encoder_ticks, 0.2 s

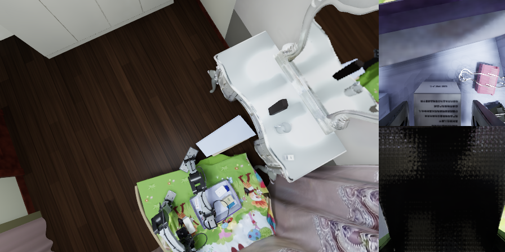R joints -26 87 79 -84 0 7, 224 -306 178, -2 0 -100, -55 -84 1, 73. L joints -42 114 81 -36 1 6, 334 -115 56, 25 -26 -93, -75 -66 -2, 55. Camera 1 203 1585, -8 16 -98, 89 45 0
1748,3033,2952,1093,2053,2130,73,1565,3350,2975,1643,2061,2119,55

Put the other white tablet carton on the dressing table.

1748,3033,2952,1093,2053,2130,70,1575,3355,2949,1648,2078,2130,50
